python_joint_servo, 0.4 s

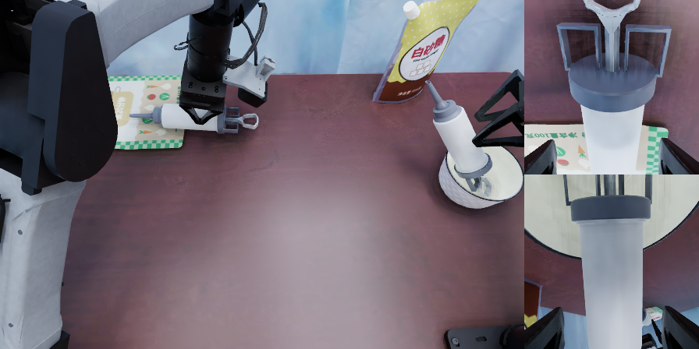R joints -16 94 72 -71 -32 107, 292 -299 129, 11 53 -84, -85 49 20, 63. L joints -29 133 118 -76 -12 66, 410 125 68, 9 19 -98, -99 9 -7, 64. Camera -11 56 535, 50 -5 -86, -6 -100 2
right.servo_j([-0.278, 1.641, 1.259, -1.234, -0.566, 1.866])
right.gripper.move(0.063)
left.servo_j([-0.502, 2.316, 2.061, -1.330, -0.205, 1.157])
left.gripper.move(0.064)

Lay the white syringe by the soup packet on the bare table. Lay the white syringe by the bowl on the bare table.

right.servo_j([-0.207, 1.641, 1.158, -1.068, -0.543, 1.949])
right.gripper.move(0.051)
left.servo_j([-0.506, 2.328, 1.961, -1.209, -0.208, 1.155])
left.gripper.move(0.051)
